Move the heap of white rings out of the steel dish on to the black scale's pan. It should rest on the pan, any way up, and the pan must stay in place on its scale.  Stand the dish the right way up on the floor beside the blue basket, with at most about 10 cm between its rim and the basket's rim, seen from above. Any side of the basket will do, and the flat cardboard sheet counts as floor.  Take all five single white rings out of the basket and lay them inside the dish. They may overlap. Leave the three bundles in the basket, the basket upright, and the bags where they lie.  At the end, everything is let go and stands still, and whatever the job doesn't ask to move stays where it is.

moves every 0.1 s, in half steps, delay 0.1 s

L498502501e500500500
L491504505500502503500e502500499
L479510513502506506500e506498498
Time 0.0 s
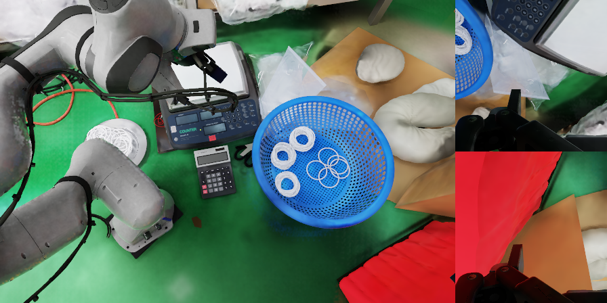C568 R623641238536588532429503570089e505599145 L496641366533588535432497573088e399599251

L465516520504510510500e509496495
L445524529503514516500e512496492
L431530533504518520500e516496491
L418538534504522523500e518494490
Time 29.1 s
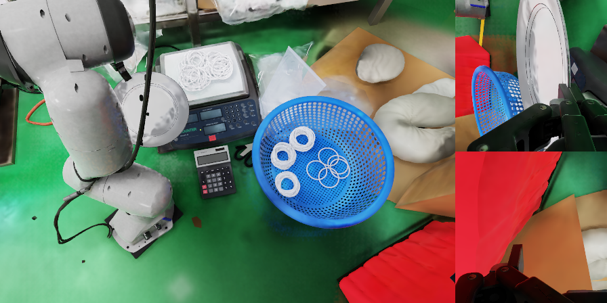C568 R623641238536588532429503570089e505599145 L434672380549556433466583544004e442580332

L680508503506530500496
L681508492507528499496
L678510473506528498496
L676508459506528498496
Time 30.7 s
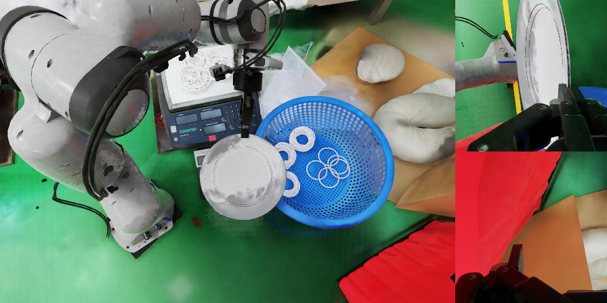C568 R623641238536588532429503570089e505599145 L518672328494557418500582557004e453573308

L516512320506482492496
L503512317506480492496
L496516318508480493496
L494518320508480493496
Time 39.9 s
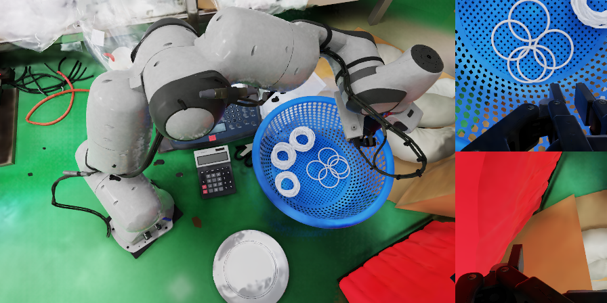C568 R623641238536588532429503570089e505599145 L600690339500600499492501600020e486589319

L494496500
L494498500
L494498500
L494498500
L494498500
L494498500
L494498500
L494500500
L494500500
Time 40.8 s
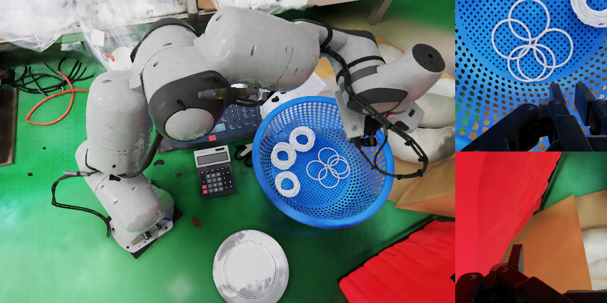C568 R623641238536588532429503570089e505599145 L600689339500600500492500600020e486588319

L494502500
L497502500
hold
hold
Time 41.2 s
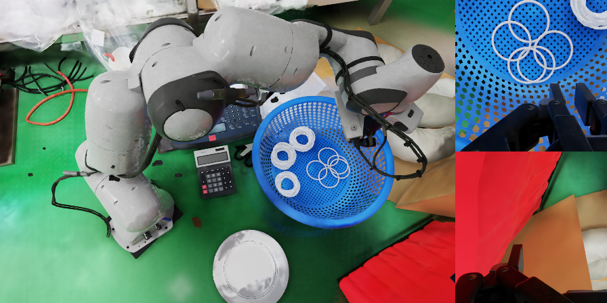C568 R623641238536588532429503570089e505599145 L599689338500600500492500600020e486588319

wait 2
L503512492499496498500
L507524483499492496500
L516556460496484493500
L526582438494476487500
L536614419491468484500
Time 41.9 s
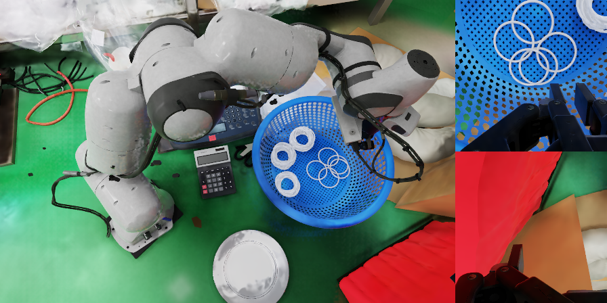C568 R623641238536588532429503570089e505599145 L599693336501600500488501599020e487588318

L542636411490464482500
L544642422491470484500
L547640438492478488500
L545620461496486493500
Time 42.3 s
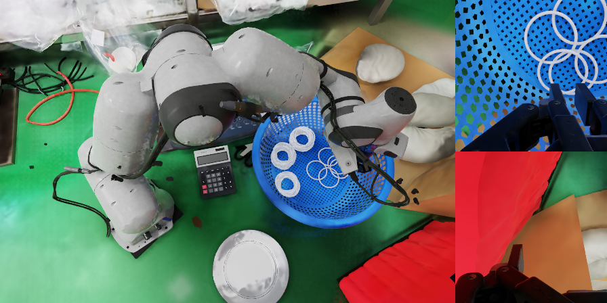C568 R623641238536588532429503570089e505599145 L602711324508600497473505596020e491592318

L544604478498492494500
L543576489
L543556495
L540534497
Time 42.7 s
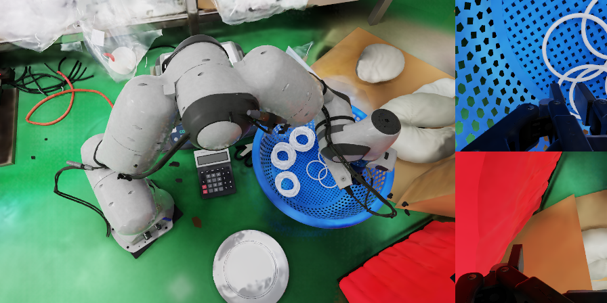C568 R623641238536588532429503570089e505599145 L604725320509599495469507595020e498598319

L536520498
L533512498
L531510497
L529512496
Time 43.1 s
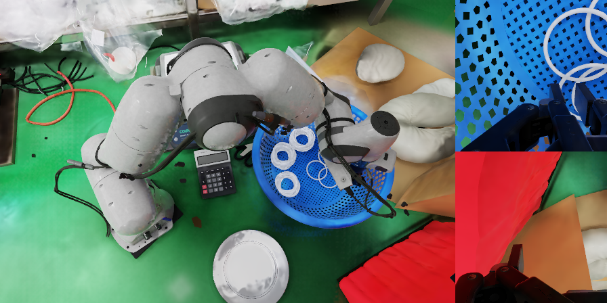C568 R623641238536588532429503570089e505599145 L605727321510599495469508595020e499600319

L527514495
L523514496
L517512498
L510506499
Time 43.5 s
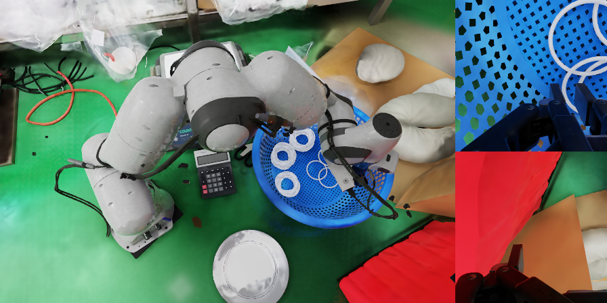C568 R623641238536588532429503570089e505599145 L608728320511599496469508595020e501601319

L504502502
hold
L498496501
L497496500
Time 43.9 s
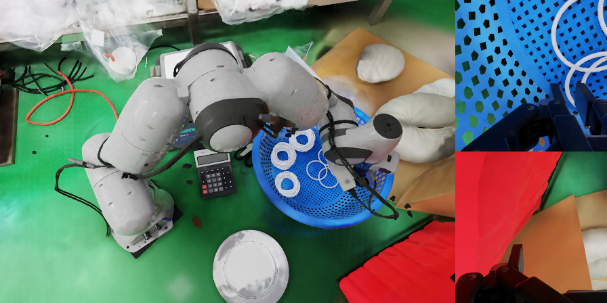C568 R623641238536588532429503570089e505599145 L609729320511599495468508595020e502602320

L496496498
L496496498
L496496498
L494496500
L494496500
L494496500
L494496500
L494496500
L494496500
L494498500
L494498500
L494500500
L494500500
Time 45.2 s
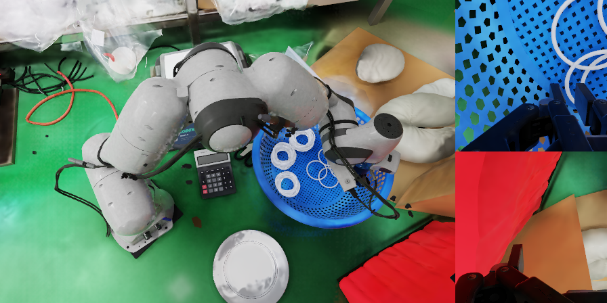C568 R623641238536588532429503570089e505599145 L609729320512599496468508595020e501602319

L496500498
hold
hold
hold
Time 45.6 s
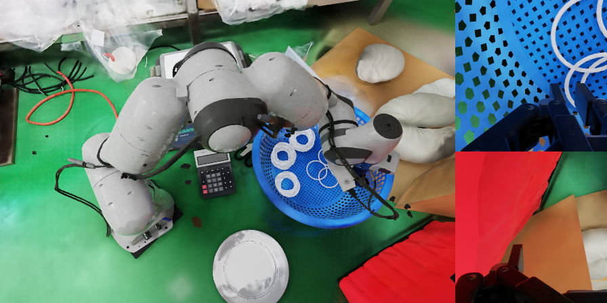C568 R623641238536588532429503570089e505599145 L609729320511599496469508595020e501602319

hold
L502512499
L502524499
L503528500
L507532499
L511530498
L514530498
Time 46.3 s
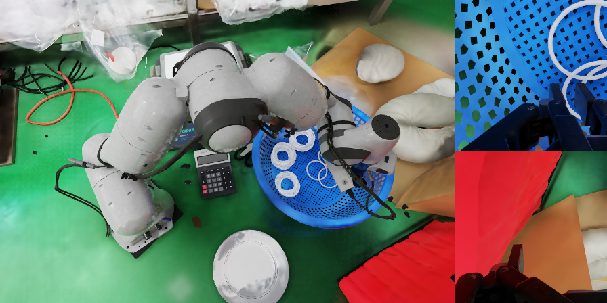C568 R623641238536588532429503570089e505599145 L607730320510599496468507595020e501602319

L516528497
L517526498
L517526498
L517524498
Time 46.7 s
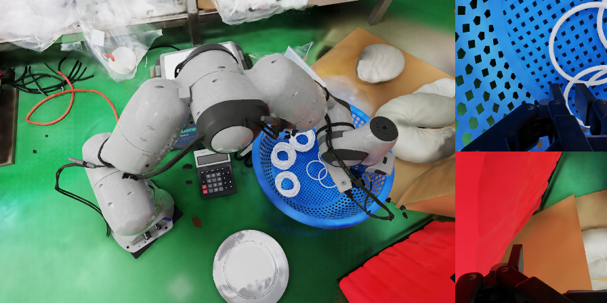C568 R623641238536588532429503570089e505599145 L607732320510599495468507594020e502603319

L518524500
L518524500
L518524500
L518526500
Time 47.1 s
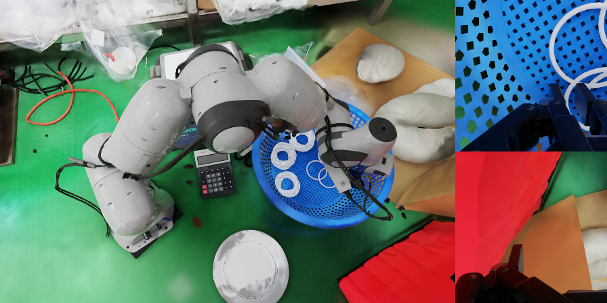C568 R623641238536588532429503570089e505599145 L607733320510599496468507594020e502603319

L518528500
L518530500
L517530501
L517530501
L517530501500502497480
L517530501500502497479
L517530498500502497483
L515526495499502498493
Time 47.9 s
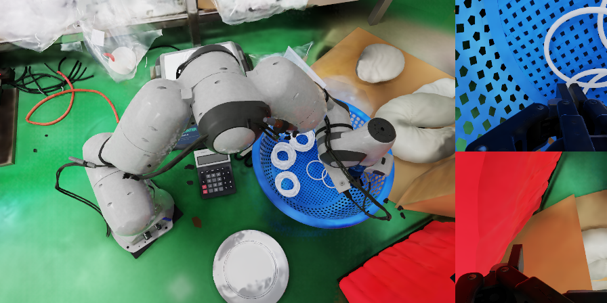C568 R623641238536588532429503570089e505599145 L607734320510599496468507595007e503604319

L515504495
L515484495
L509446498
L500408500
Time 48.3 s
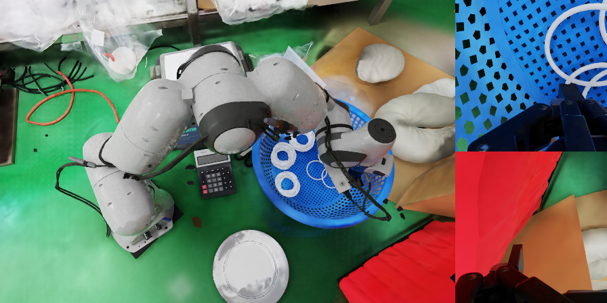C568 R623641238536588532429503570089e505599145 L608734320511599496469507595003e502603319

L478380506
L454362511
L438374511
L430394511
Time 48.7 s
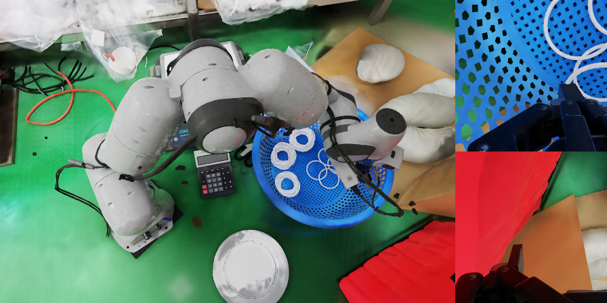C568 R623641238536588532429503570089e505599145 L610723321513599497468507594003e499599318

L439430503497504505497
L454458495497504505496
L465478490497504505497
L474486488495504504497
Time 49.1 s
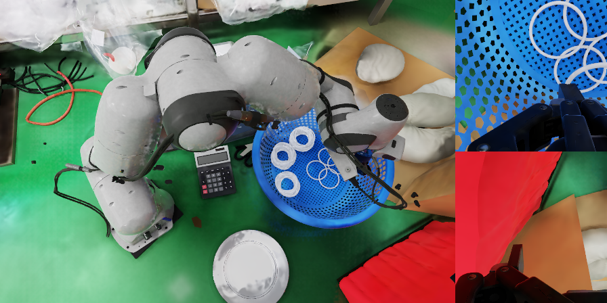C568 R623641238536588532429503570089e505599145 L604712324513599498467506594003e491591316

L477486488495504504497
L481482490495504504497
L483482493
L489484496
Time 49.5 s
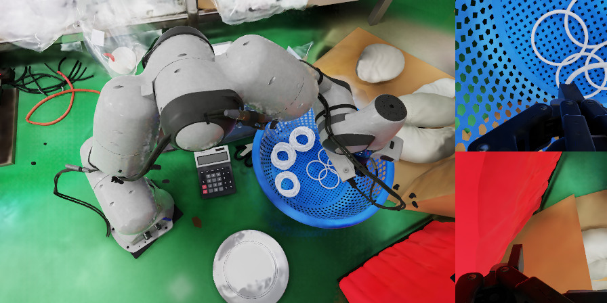C568 R623641238536588532429503570089e505599145 L602711323512599496468507594003e491590316

L493490498
L497498500
hold
L503504500
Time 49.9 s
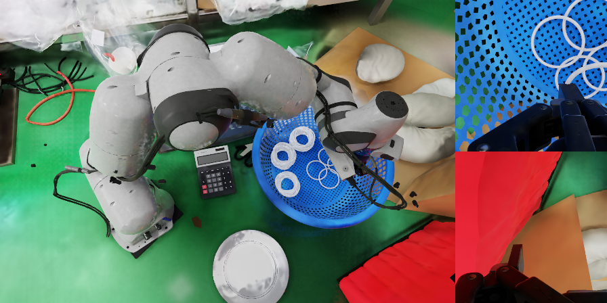C568 R623641238536588532429503570089e505599145 L600709323511599496469507595003e489589315

L503504500
L503502500
L503502500
L504502502
L504502502
L504502502
L504502502
L504502499
L504502499
L504502499
L504502499
L504502499
L504502499
L488492492
L470482484
L430462465
L393442453502502499497
L355422440
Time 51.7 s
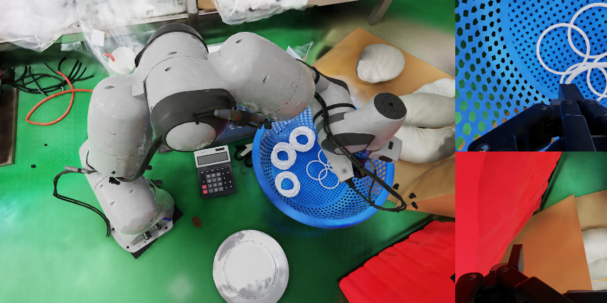C568 R623641238536588532429503570089e505599145 L598709319510599494469509595003e486587313

L332412437507502496497
L321416428509502495497
L317424420510502496497
L324442407510502496497
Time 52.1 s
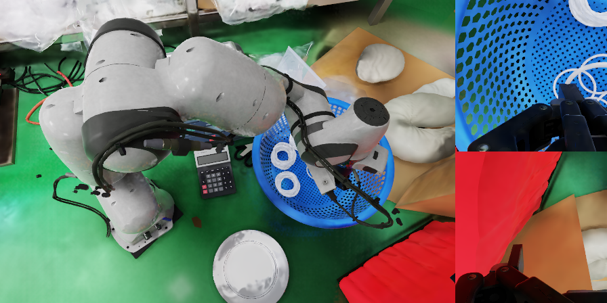C568 R623641238536588532429503570089e505599145 L580698307510599491470512595003e470577302

L330456396511502498497
L341472381511504498497
L353482373510504496497
L363500373510502496497
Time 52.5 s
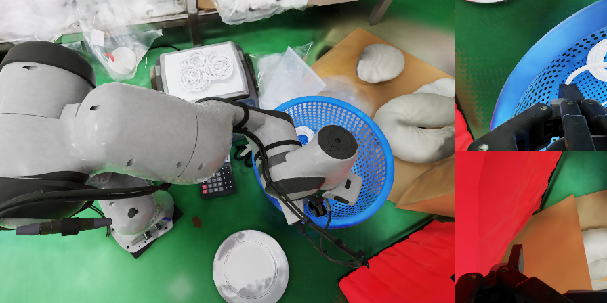C568 R623641238536588532429503570089e505599145 L561693291510599491472511595003e451572287

L371516376509500498497
L382546385509498498497
L393570395507498496497
L411600410508496493497
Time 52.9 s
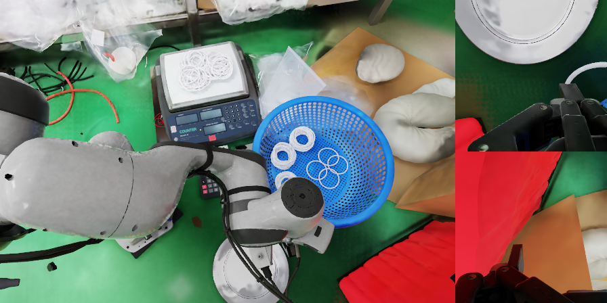C568 R623641238536588532429503570089e505599145 L541697265508599492476510597003e434574277

L426620421506496492497
L441622435505496493497
L453620440
L472608453
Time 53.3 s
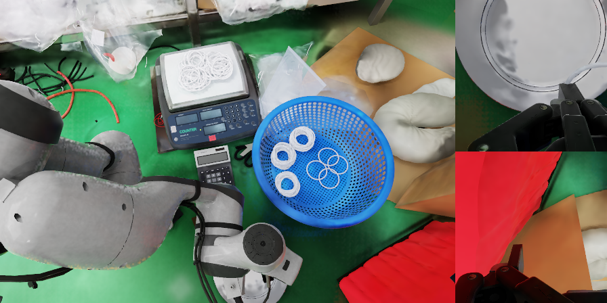C568 R623641238536588532429503570089e505599145 L529714253510599496477506597003e437574276

L487598466
L500576476494496500497
L504562478489496499497e665518611
L503552473489496499497e642524599
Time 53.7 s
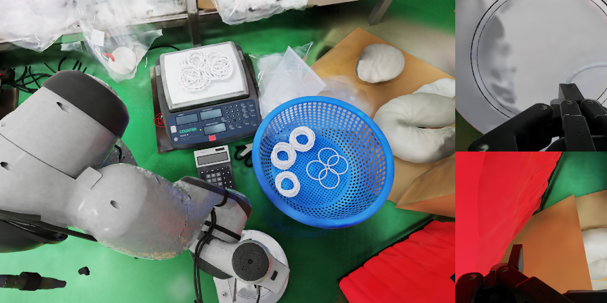C568 R623641238536588532429503570089e505599145 L525727251510599500477502597003e455574281

L502548475489496499497e625528580
L499538477489496499497e594526556
L496528477492496499497e566520533
L499516477494498500497
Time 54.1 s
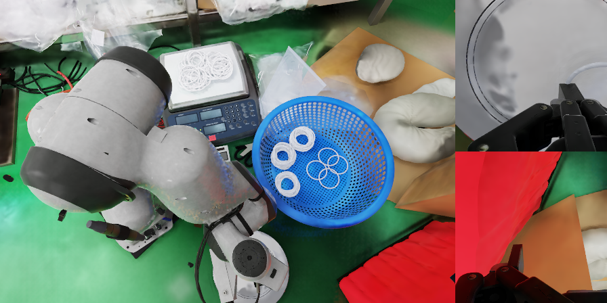C568 R623641238536588532429503570089e505599145 L526732251510599498476505597003e469576291

L504502478
L507496481
L507492486
L505494488
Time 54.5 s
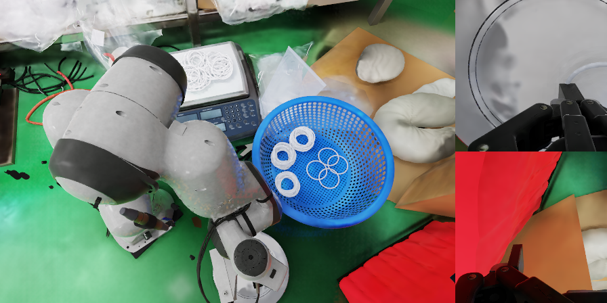C568 R623641238536588532429503570089e505599145 L525734249509600496476506597003e473577293

L505494490
L503494495
L503496497
L501496502
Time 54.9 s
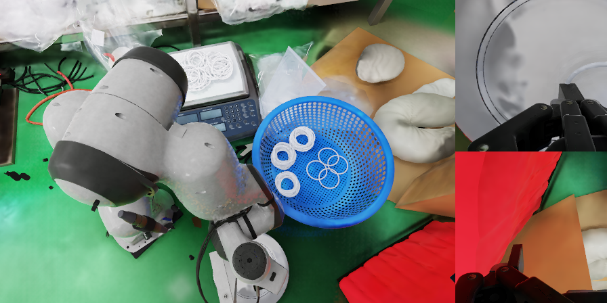C568 R623641238536588532429503570089e505599145 L526734248510599496476507597003e473577293

L501498504
L500498503
hold
hold
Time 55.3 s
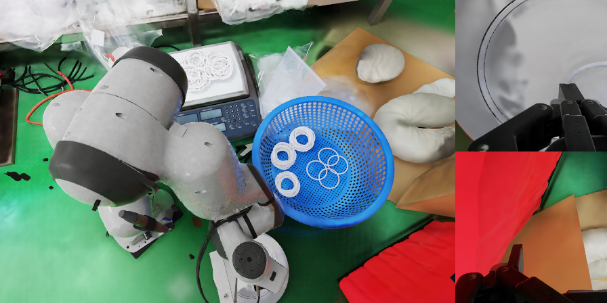C568 R623641238536588532429503570089e505599145 L526734248511599495476507597003e473577293

hold
hold
hold
hold
hold
L497500503
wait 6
L500500500498500501518
L500500500498500501518
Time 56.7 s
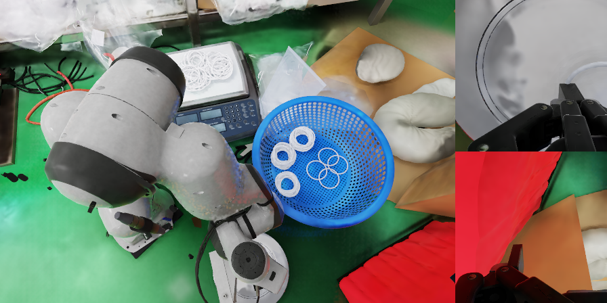C568 R623641238536588532429503570089e505599145 L526734248511599496476507597003e472577292

L500480500498500501516
L500462500498500501507
L507422518
L511388538507504499500e264478371
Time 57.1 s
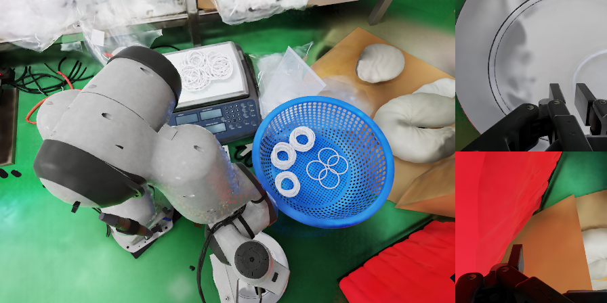C568 R623641238536588532429503570089e505599145 L526731246509599493474510596021e469576291

L527354564511504504500e241488372
L539316575509506508500e237500386
L557288578505508512500e266508407
L574272573499510511500e317512436
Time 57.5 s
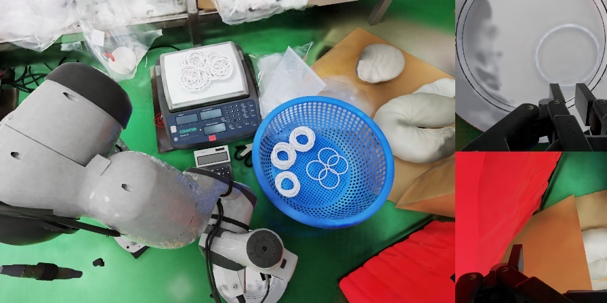C568 R623641238536588532429503570089e505599145 L528725256506600500471502596021e455573281

L582304582498512507500
L579360601498510510500
L582426622498506513500
L591466638496506514500
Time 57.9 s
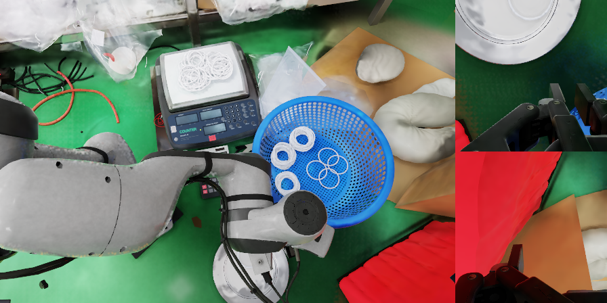C568 R623641238536588532429503570089e505599145 L543693273506600503473499596021e433575273

L599496642492504515500
L605512639489504515500
L611532637489504515500
L616544637489506512500
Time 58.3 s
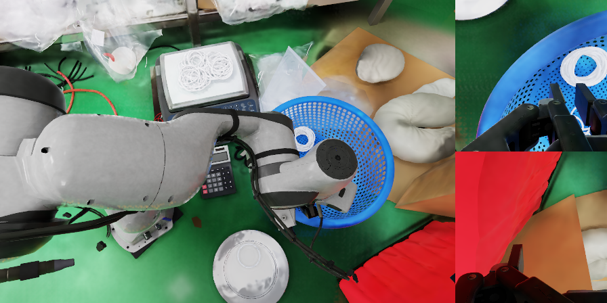C568 R623641238536588532429503570089e505599145 L554689293505600505473497596020e443573278

L618562636488506510500
L621578636488504508500
L621592636488504508500
L621600639490502506500
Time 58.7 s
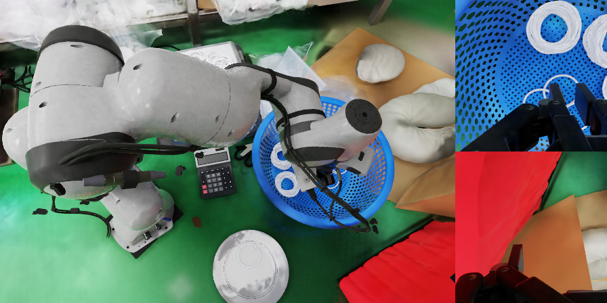C568 R623641238536588532429503570089e505599145 L570693317503600505474496597020e462574297

L619608637490500506500
L616616640491500505500
L602630623492498507500
L587642607494500508500
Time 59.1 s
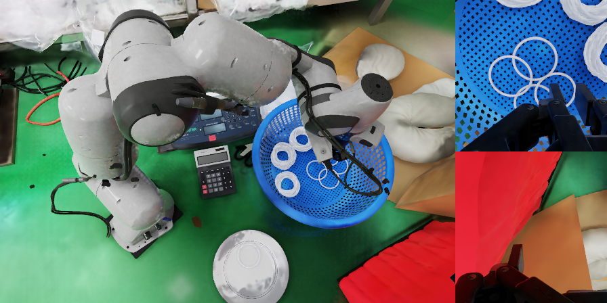C568 R623641238536588532429503570089e505599145 L583702334503600503475498597020e477582314

L564644577495502507500
L546642553497502508500
L530618535498502507500
L518596527501502507500
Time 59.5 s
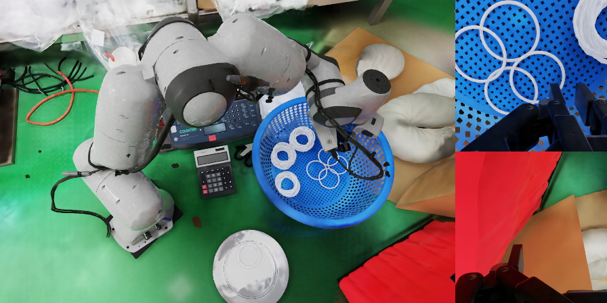C568 R623641238536588532429503570089e505599145 L594718346503600500474501597020e489594327

L510570523501502507500
L503552521501502507500
L497544521502500506500
L493542519504500507500
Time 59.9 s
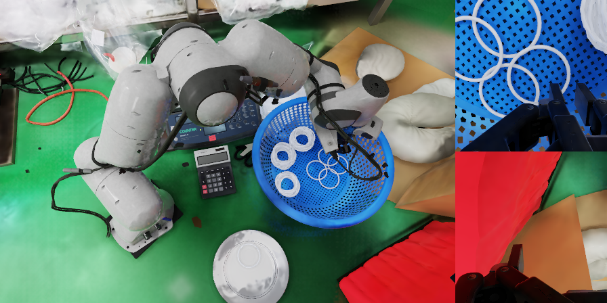C568 R623641238536588532429503570089e505599145 L596723347503600499475502597020e493599329

L490544519502502509500
L490544519502500509500
L492540515501500507500
L495530510
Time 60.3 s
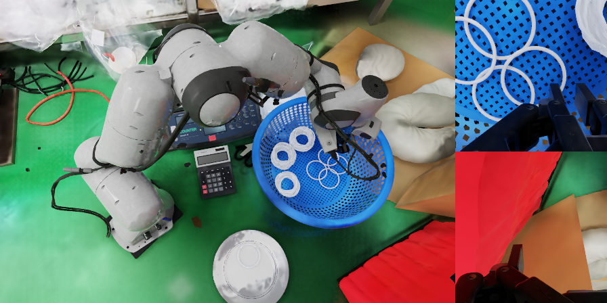C568 R623641238536588532429503570089e505599145 L596725348502600500475501597020e494600329

L498516504
hold
L499494498
L496490498
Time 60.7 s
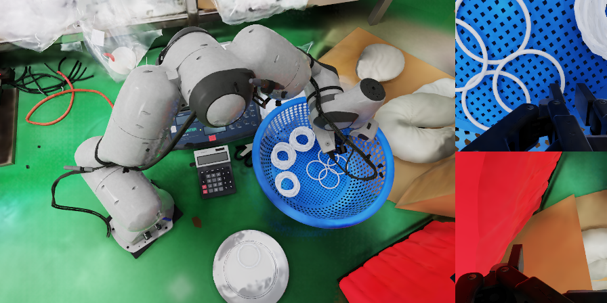C568 R623641238536588532429503570089e505599145 L596730349500600500475500597020e496603331

L494492500
L493494498
L493496498
L493496498
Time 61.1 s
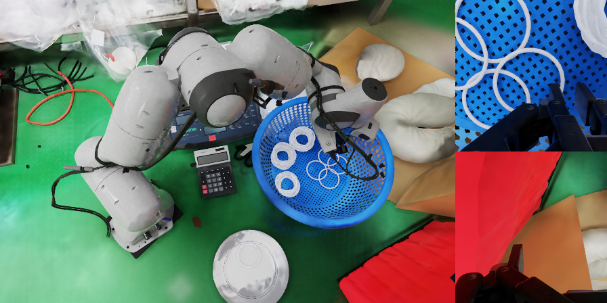C568 R623641238536588532429503570089e505599145 L596729349500600500475500597020e496603330

L493496498
L494496500
L494496500
L493496498
L495498497
L495500497
L496500498
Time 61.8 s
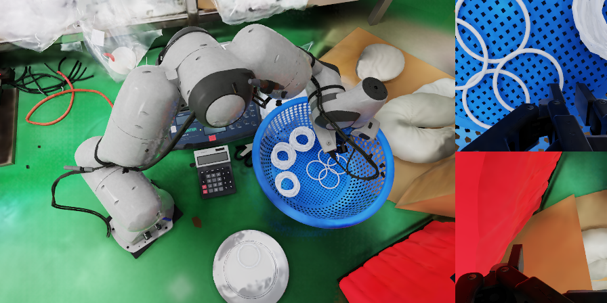C568 R623641238536588532429503570089e505599145 L596729349500600500475500597020e496602330

hold
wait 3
L500516500
L500530500
L501534502
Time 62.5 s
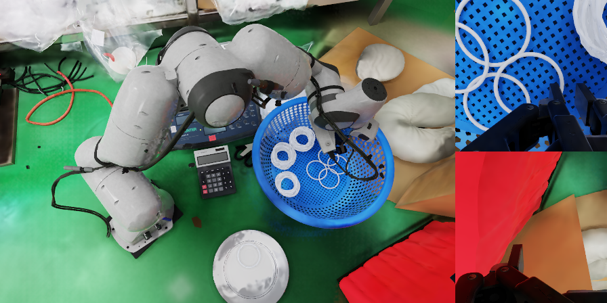C568 R623641238536588532429503570089e505599145 L595729349499600500475500597020e495602330

L507536502
L513534502
L515532503
L518530503
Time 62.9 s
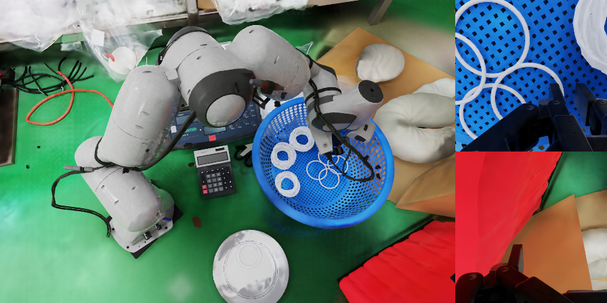C568 R623641238536588532429503570089e505599145 L593732349498600500475500597020e496602331

L518528503
L518526503
L518526503
L520526501
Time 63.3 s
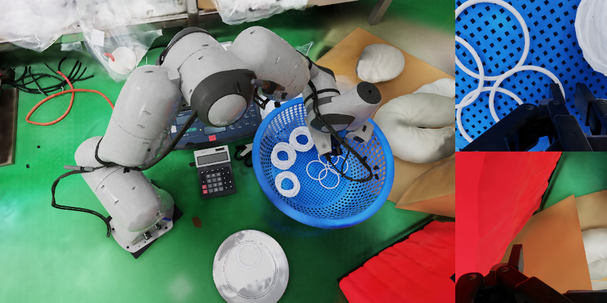C568 R623641238536588532429503570089e505599145 L593733349498600499474500597020e496603331

L520526501
L520526501
L521526503
L521526503
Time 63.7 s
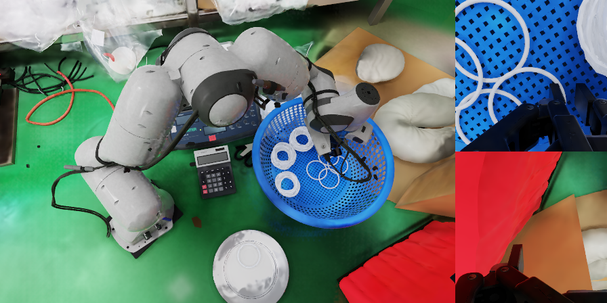C568 R623641238536588532429503570089e505599145 L593735349498600499474500597020e496604331

L521526503
L521524503
L521524503
L520524504502502496479
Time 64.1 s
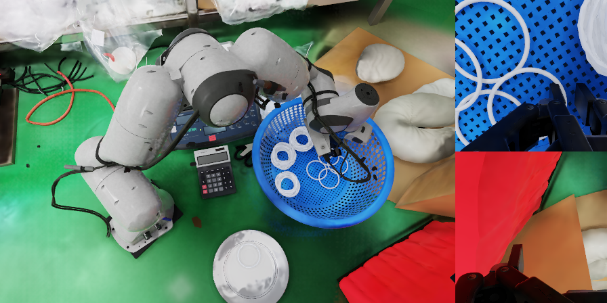C568 R623641238536588532429503570089e505599145 L593735349498600499474500597020e497604331

L520524504502502496479
L518522503500500497482
L519522494500500497492
L519502494500500497494
